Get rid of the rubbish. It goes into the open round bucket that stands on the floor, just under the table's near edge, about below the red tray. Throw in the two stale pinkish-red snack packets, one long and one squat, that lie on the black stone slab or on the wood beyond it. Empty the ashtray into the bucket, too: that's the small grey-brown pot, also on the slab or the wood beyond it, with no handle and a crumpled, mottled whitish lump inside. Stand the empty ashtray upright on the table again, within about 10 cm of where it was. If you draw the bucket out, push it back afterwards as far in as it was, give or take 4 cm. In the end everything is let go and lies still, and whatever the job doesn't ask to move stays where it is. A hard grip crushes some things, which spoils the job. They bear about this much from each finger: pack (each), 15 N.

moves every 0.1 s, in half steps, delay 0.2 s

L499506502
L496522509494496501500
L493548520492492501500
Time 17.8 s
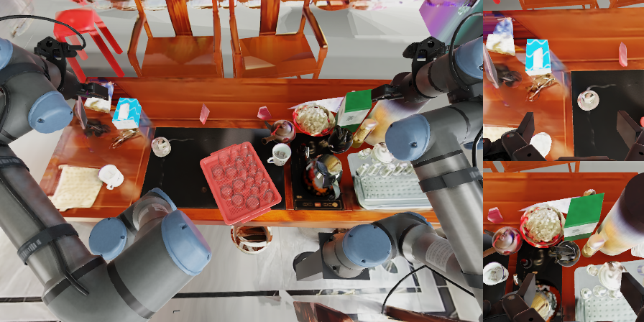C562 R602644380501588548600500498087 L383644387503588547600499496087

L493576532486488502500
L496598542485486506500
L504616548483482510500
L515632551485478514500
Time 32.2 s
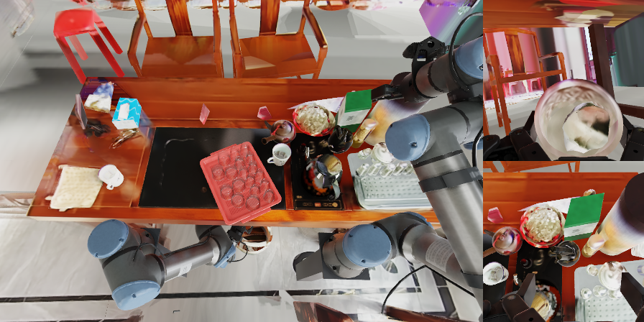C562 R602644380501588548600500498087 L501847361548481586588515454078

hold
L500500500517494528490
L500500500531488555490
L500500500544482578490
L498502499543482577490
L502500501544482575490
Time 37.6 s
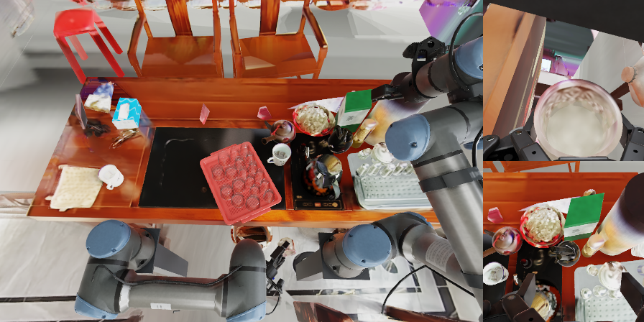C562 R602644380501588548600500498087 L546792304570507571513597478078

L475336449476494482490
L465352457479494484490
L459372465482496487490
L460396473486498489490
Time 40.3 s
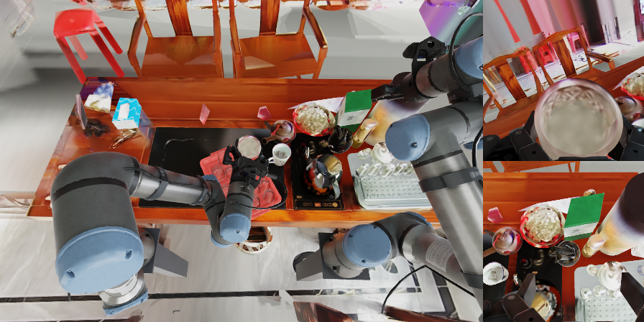C562 R602644380501588548600500498087 L501678366514520597592534480078

hold
L494508511498498499490
L473524537495490496490
L441550576489478492490
L404576608484466488490
L367598628479456484490
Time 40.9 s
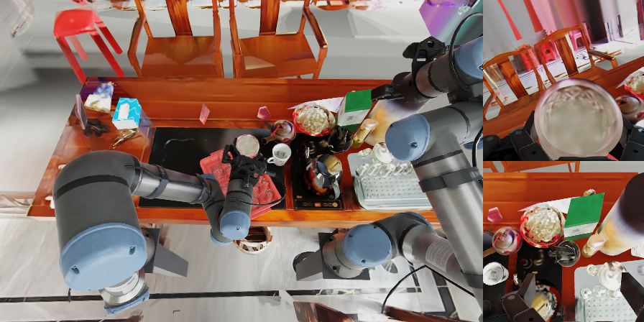C562 R602644380501588548600500498087 L498680370511522597593532483078

L333614635479446482490
L301624626477438478490
L279630610477432473490
L265632582479430472490
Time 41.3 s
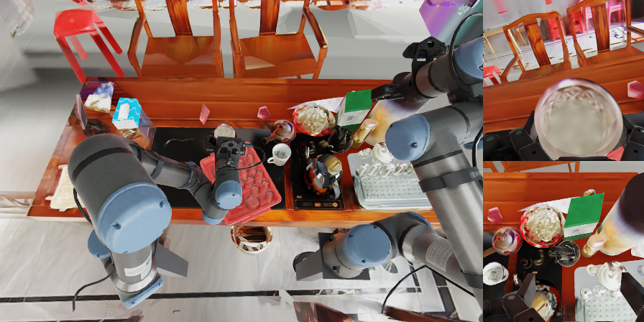C562 R602644380501588548600500498087 L473698392486534593597522507078

L265628552481428471490
L277618521484430471490
L301604499487434473490
L336586483491444478490
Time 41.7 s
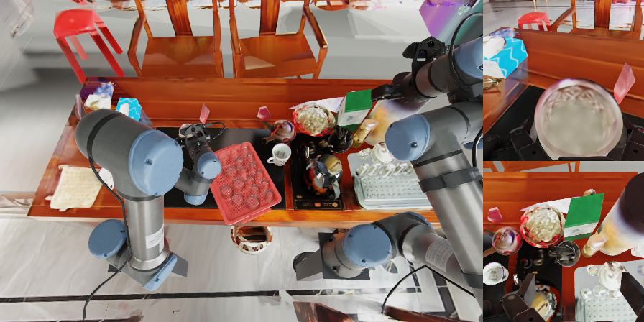C562 R602644380501588548600500498087 L431721406456550575588508547078

L377566478495456484490
L424540481496472489490
L467518491498488493490
L492504497
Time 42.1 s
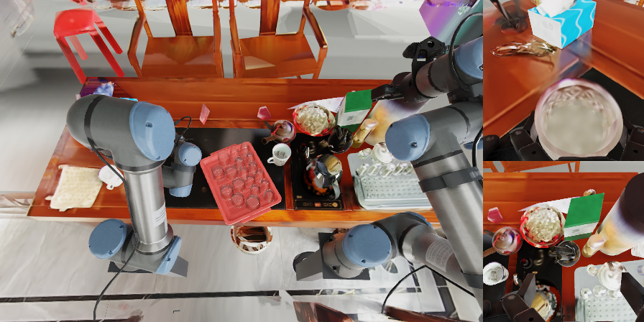C562 R602644380501588548600500498087 L403735404441560554568501573078

hold
hold
hold
L500510500
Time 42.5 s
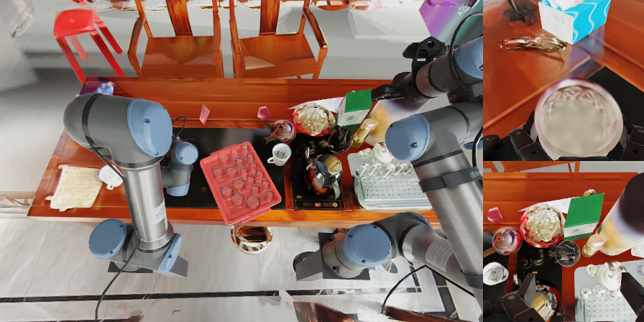C562 R602644380501588548600500498087 L401737403441562552566500575078

L500524500
L498522499
L500516500
L500508500
L500508500
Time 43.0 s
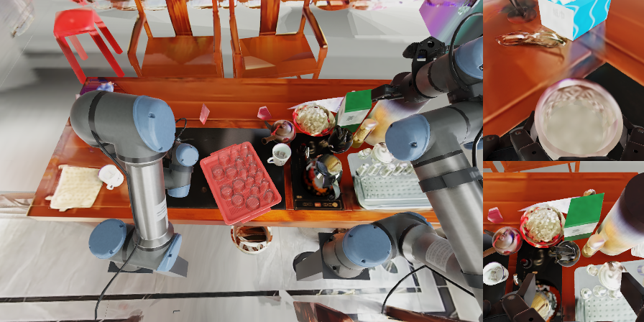C562 R602644380501588548600500498087 L401740403441562552566500575078

hold
L500502500500500500514
L500502500500500500510
L508496493500500500510
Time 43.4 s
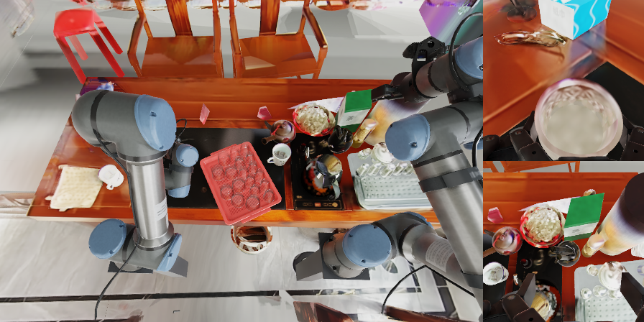C562 R602644380501588548600500498087 L401740403441562552566500575078

L514486488500500500509
L522480481
L515484486
L516486485
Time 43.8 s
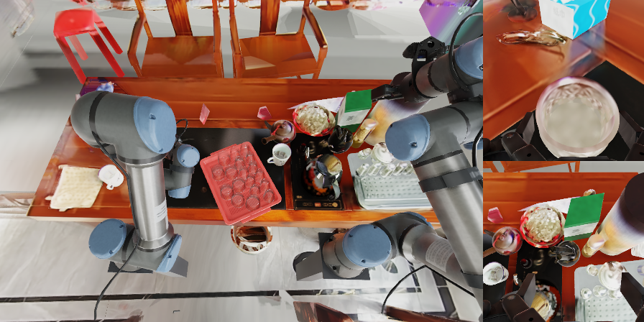C562 R602644380501588548600500498087 L402739402441562552566500575088

L516484485
L522480481
L520478483
L520480483
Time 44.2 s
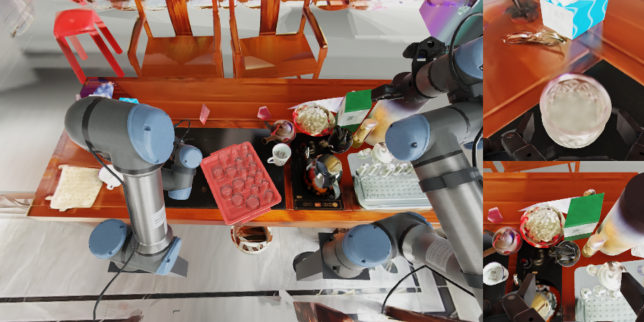C562 R602644380501588548600500498087 L405736399441562552566500575088

L520480483
L518482483
L510490490
L504496495
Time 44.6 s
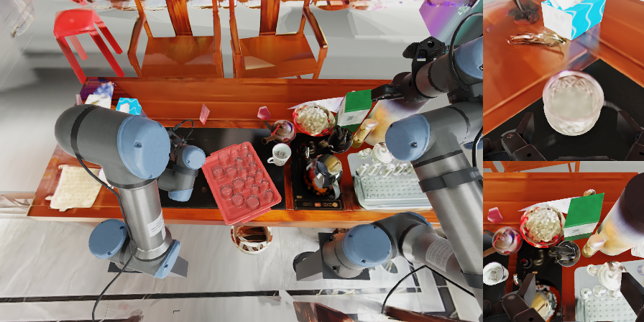C562 R602644380501588548600500498087 L408733397441562552566500575088

hold
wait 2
L517494500497508500500
L560474503487526500500
L610446500476550499500
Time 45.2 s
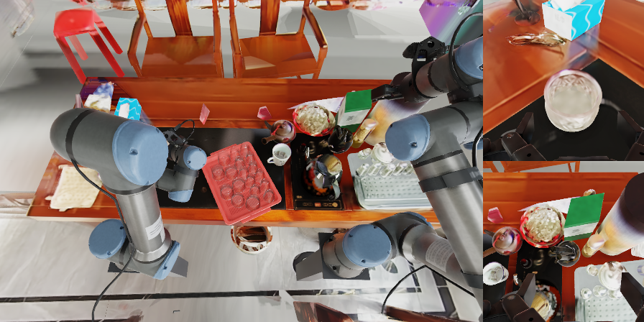C562 R602644380501588548600500498087 L410731396441562552566500575088

L641424488471566499500
L635422473474566498500
L597442473483548500500
L548470486492522501500
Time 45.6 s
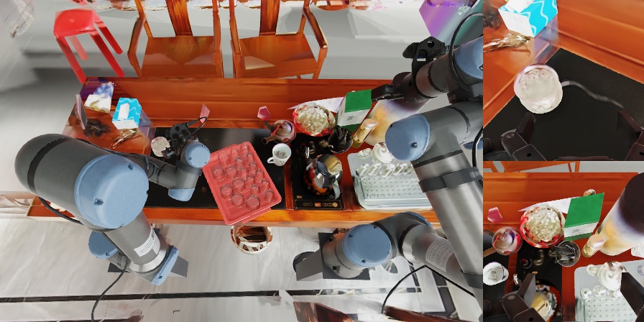C562 R602644380501588548600500498087 L428722394458570558586509551088

L512492497
hold
hold
hold
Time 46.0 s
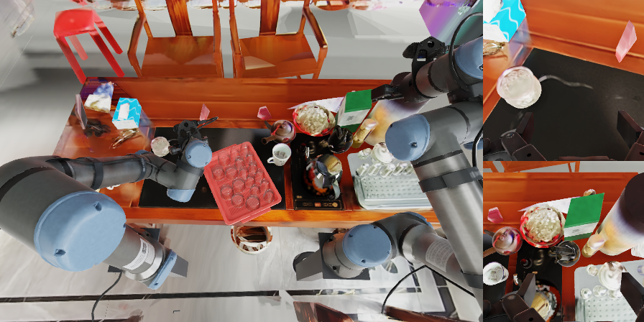C562 R602644380501588548600500498087 L438716392467573560592511537088

L504504508496502499500
L515514534487508500500
L529526569472514501500
L540540600459522502500
L544546622448528499500
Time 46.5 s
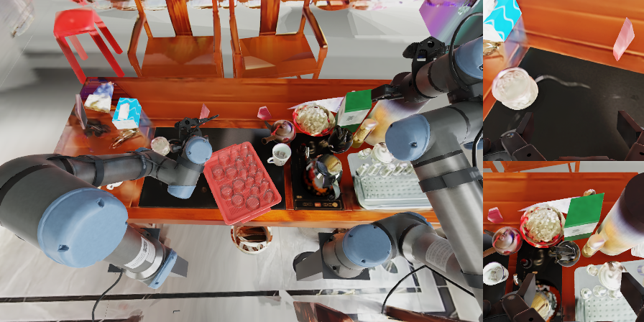C562 R602644380501588548600500498087 L439718395469576557593513534088

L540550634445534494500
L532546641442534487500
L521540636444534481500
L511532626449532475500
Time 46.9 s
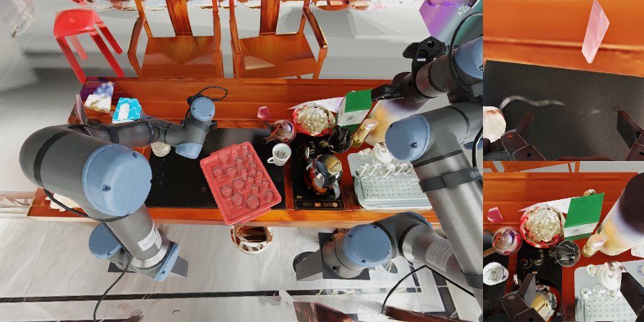C562 R602644380501588548600500498087 L447726417478591535598519511088

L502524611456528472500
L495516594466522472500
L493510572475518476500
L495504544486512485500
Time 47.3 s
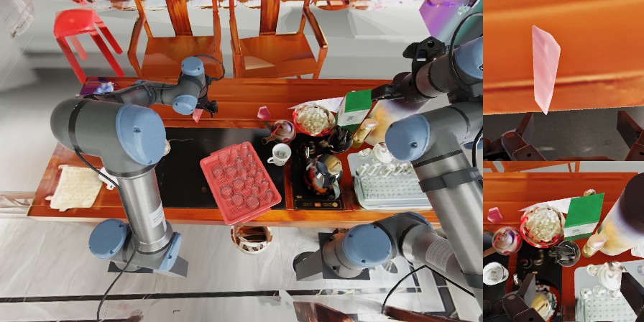C562 R602644380501588548600500498087 L449731439497600508599503488088

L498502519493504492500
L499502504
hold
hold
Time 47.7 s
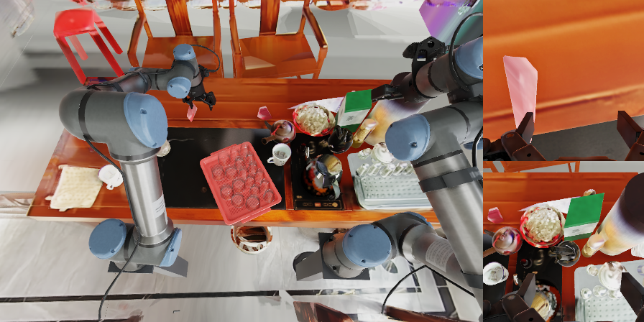C562 R602644380501588548600500498087 L448732447507600499598493482088

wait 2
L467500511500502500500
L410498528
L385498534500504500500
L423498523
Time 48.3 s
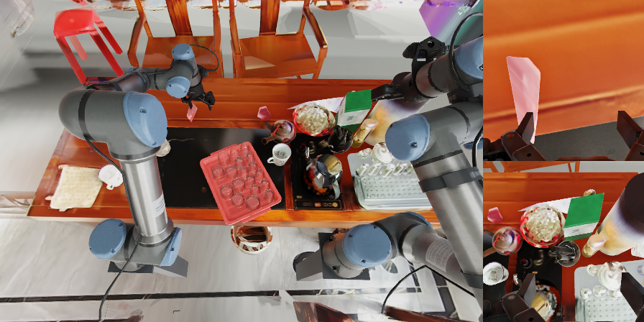C562 R602644380501588548600500498087 L445732448507600499598493482088

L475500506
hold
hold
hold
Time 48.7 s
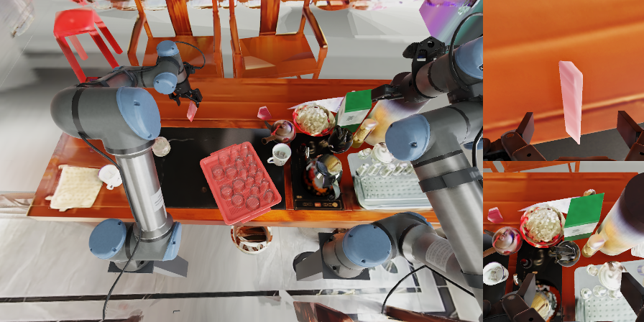C562 R602644380501588548600500498087 L432732451507600499598493480088

L500512500498500499479
L503524500498500499479
L503534500497500498479
L503532500498500496495
L503524500
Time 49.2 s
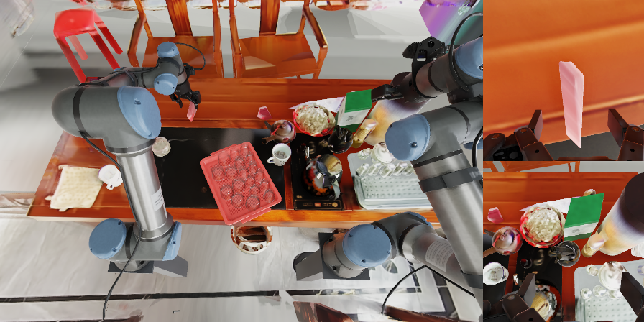C562 R602644380501588548600500498087 L432733451507600498598492481072

L500520500500500497479
L501520498500500500479
L501522498500500500479
L503520500500500500495
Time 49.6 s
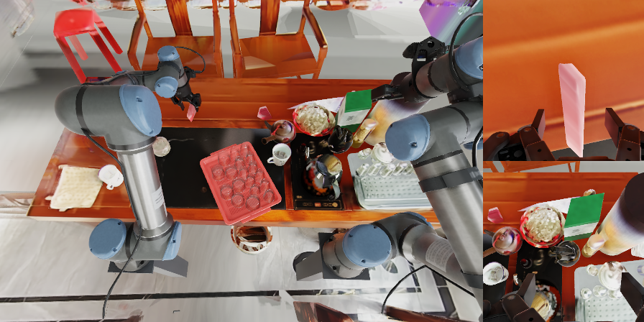C562 R602644380501588548600500498087 L433738451509600497598491481059

L504518498
L504516498
L504514498
L503510500
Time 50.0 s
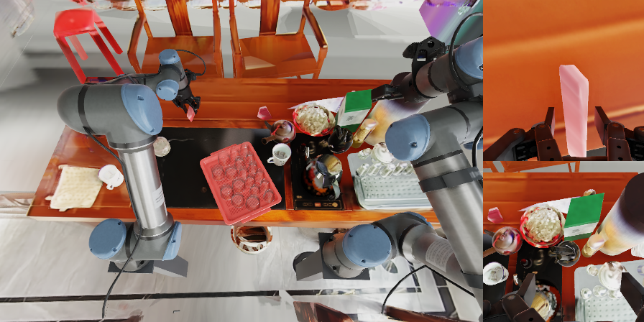C562 R602644380501588548600500498087 L433742451509600497598491481046

L503506500500500500478
L503502500500500500478
L503500500500500500478
L503500500500500500493
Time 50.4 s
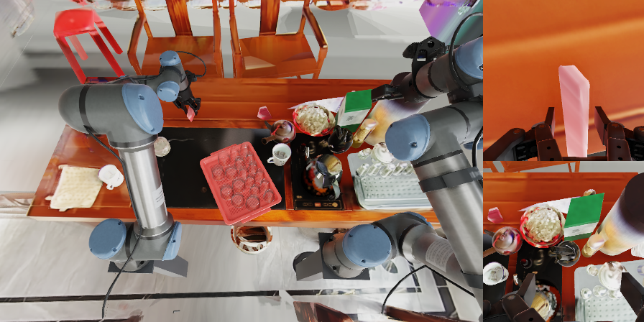C562 R602644380501588548600500498087 L433743451509600497598491481038

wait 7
L500488500
L500476500
L499464502
L499470502
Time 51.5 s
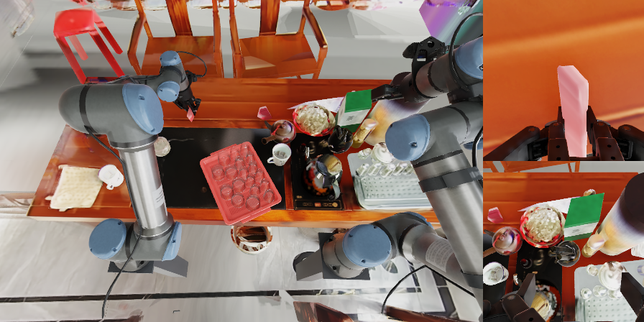C562 R602644380501588548600500498087 L433743451509600496598491481023

L499482502
L499494502
L499496502
L499496502
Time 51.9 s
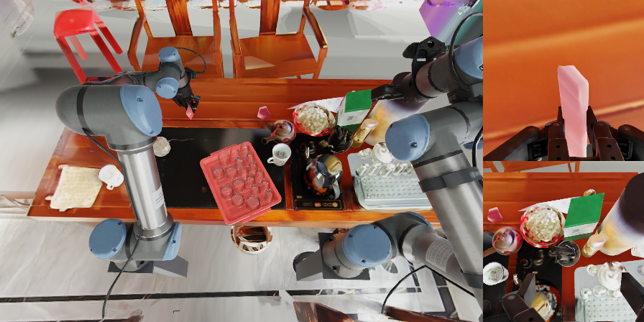C562 R602644380501588548600500498087 L433739451509600497598491481023

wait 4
L507498498502502501500
L529496494507508508500
L562492487515518516500
L598486476524530525500
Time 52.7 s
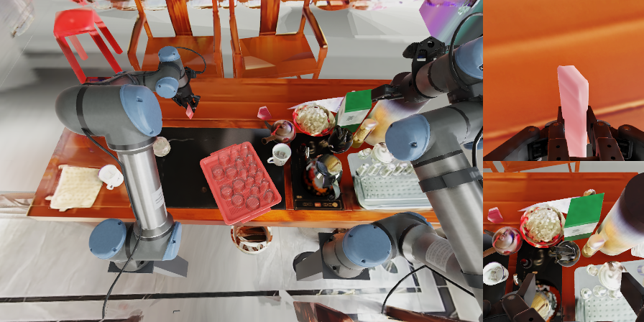C562 R602644380501588548600500498087 L433738451509600497598491480023

L623474465533538529500
L649460451541544533500
L666444434548546533500
L679426414553546532500
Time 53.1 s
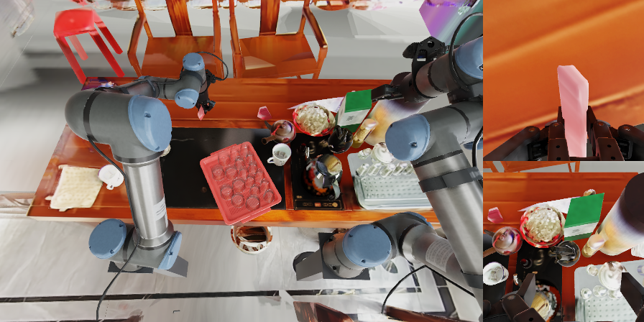C562 R602644380501588548600500498087 L448736448496599510593507465023

L681408388560544530500
L676390364565542523500
L663378337565540516500
L641372321564536508500
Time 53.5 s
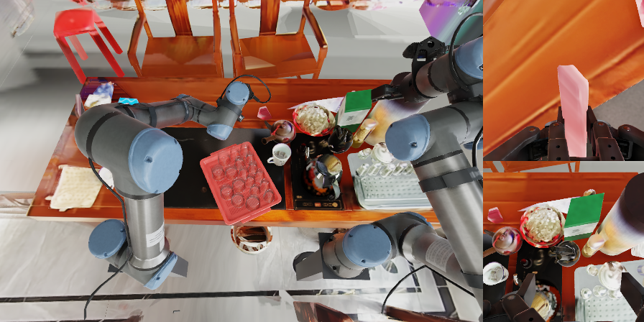C562 R602644380501588548600500498087 L483721430484586549573544448023

L613372308562532501500
L583376305556526495500
L551388314549522491500
L528402331540516490500
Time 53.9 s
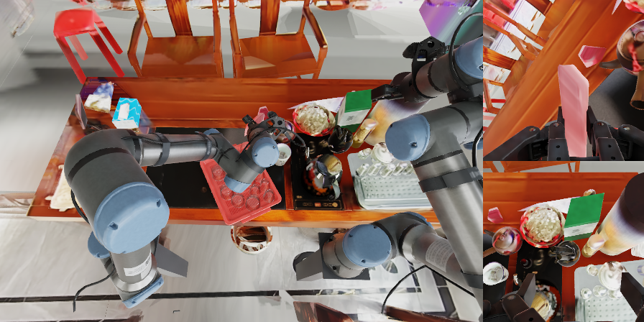C562 R602644380501588548600500498087 L507698398495558581560567456023

L509422357531514488500
L500442393523510490500
L495466434513506492500
L499486472505502496500
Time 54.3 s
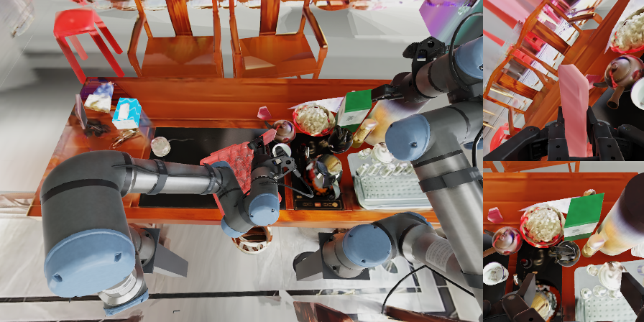C562 R602644380501588548600500498087 L512681369507536593561572467023

L499498492
hold
hold
hold
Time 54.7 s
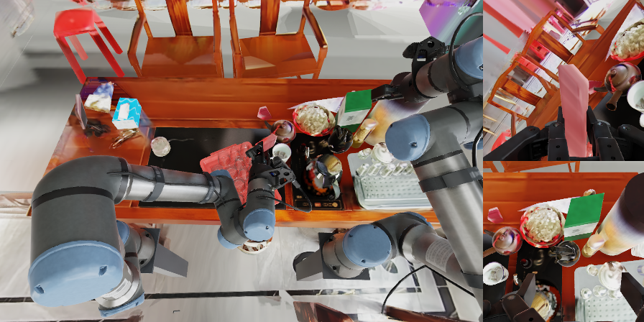C562 R602644380501588548600500498087 L512678363509532594562572469023

hold
L510506493
L535524473502508501500
L568554446503516500500
L597586410506524499500
L612614376507528498500
L613638345508534499500
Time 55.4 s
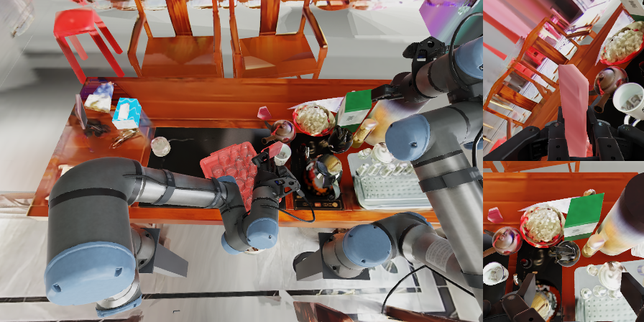C562 R602644380501588548600500498087 L517681359514532594561572467023

L600660318507538498500
L580676298507540498500
L549686290505538496500
L515688292507538498500
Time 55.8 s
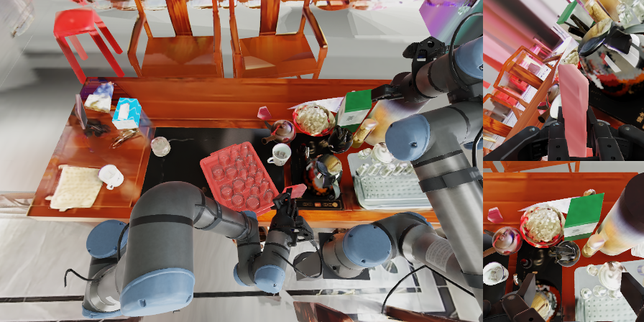C562 R602644380501588548600500498087 L539708328536527589553573457023

L483680308505536496500
L463664333505532496500
L453638365504526495500
L454606401504520498500
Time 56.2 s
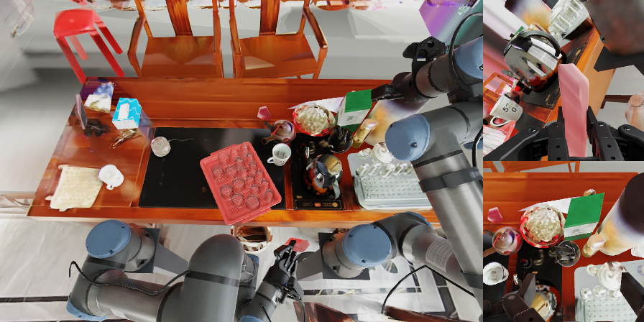C562 R602644380501588548600500498087 L541741292557522579544573448023

L464566441503514500500
L482530474502506501500
L495508494
L500504500
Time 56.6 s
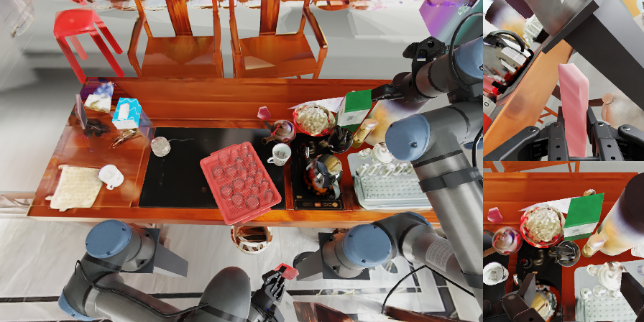C562 R602644380501588548600500498087 L534758275566520573539573444023

hold
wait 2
L505510504498500499500
L518534516495498494500
L537570535492498487500
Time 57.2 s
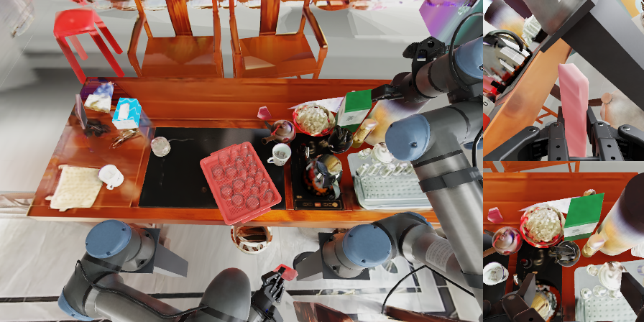C562 R602644380501588548600500498087 L534759274566520572538574444023

L551608555487496480500
L554638575486496475500
L545662593484496471500
L525676611488496466500
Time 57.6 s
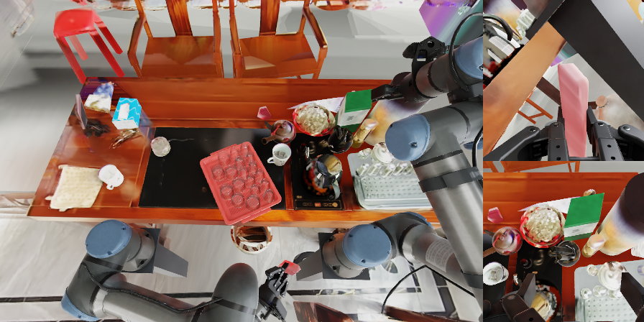C562 R602644380501588548600500498087 L540773281567518572546567441023

L498684620489496464500
L468680623491494461500
L437668618493496462500
L411652606497496463500
